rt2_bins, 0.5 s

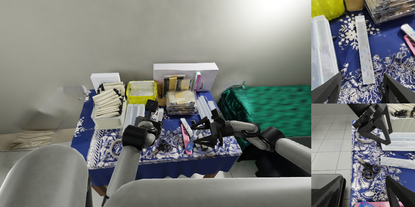R 396 -95 134, 0 95 -31, 100 0 1, 59. L 467 72 103, 68 -22 -70, -32 -95 0, 57. Base. Camera 64 61 650, 70 -1 -72, -1 -100 0

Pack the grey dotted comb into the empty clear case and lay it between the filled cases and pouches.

0 128 128 128 128 128 128 85 125 132 135 129 129 121 84 128 128 128
